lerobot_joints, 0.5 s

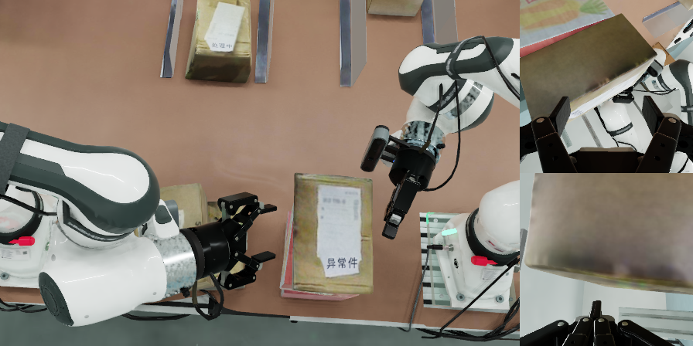R joints 16 -12 20 -168 65 65 -68, -55 -245 329, -90 39 21, -21 3 -98, 0. L joints -92 -21 -13 -142 68 147 125, -74 -35 384, 36 -74 -57, 86 1 52, 79. Camera -231 -14 1160, 31 0 -95, 4 -100 1
{"right_j1.pos": 15.6, "right_j2.pos": -12.1, "right_j3.pos": 20.1, "right_j4.pos": -168.0, "right_j5.pos": 65.2, "right_j6.pos": 64.6, "right_j7.pos": -68.4, "right_grip.pos": 0, "left_j1.pos": -91.6, "left_j2.pos": -21.5, "left_j3.pos": -12.8, "left_j4.pos": -141.9, "left_j5.pos": 67.8, "left_j6.pos": 147.1, "left_j7.pos": 124.5, "left_grip.pos": 89}

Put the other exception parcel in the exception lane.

{"right_j1.pos": 15.2, "right_j2.pos": -5.3, "right_j3.pos": 20.2, "right_j4.pos": -167.3, "right_j5.pos": 62.4, "right_j6.pos": 69.4, "right_j7.pos": -72.8, "right_grip.pos": 0, "left_j1.pos": -88.3, "left_j2.pos": -12.0, "left_j3.pos": -15.7, "left_j4.pos": -142.5, "left_j5.pos": 85.7, "left_j6.pos": 148.2, "left_j7.pos": 104.7, "left_grip.pos": 88}
